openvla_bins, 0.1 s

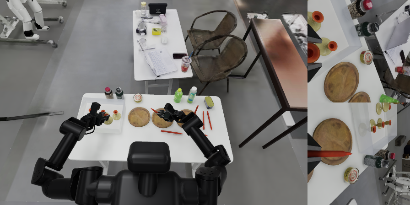R 42 81 1361, -73 -9 68, 46 -80 38, 11. L -332 90 1295, 39 -19 90, 85 44 -27, 33. Camera 1338, 2 -55 -84

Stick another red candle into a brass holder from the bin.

124 127 113 133 113 135 0 148 131 128 129 139 145 47
